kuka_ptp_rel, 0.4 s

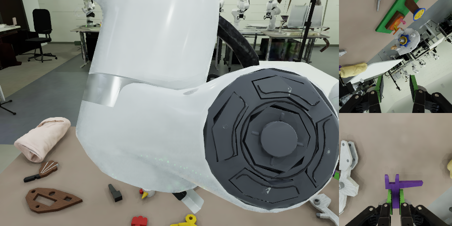R joints -10 -9 1 -141 -2 131 -45, 448 -483 62, 0 0 -100, 63 -78 0, 14. L joints -44 -18 -31 -129 58 123 118, 277 -78 302, 84 -8 -53, 40 76 52, 50. Camera -112 2 541, 89 4 -45, 4 -100 0

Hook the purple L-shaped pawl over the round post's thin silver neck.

R: PTP_REL {A1 0.28, A2 -0.30, A3 0.21, A4 0.88, A5 1.58, A6 -2.21, A7 0.85}
R: GRIP(0.0)
L: PTP_REL {A1 0.11, A2 0.26, A3 0.96, A4 0.14, A5 -0.26, A6 1.19, A7 3.73}
L: GRIP(27.9)
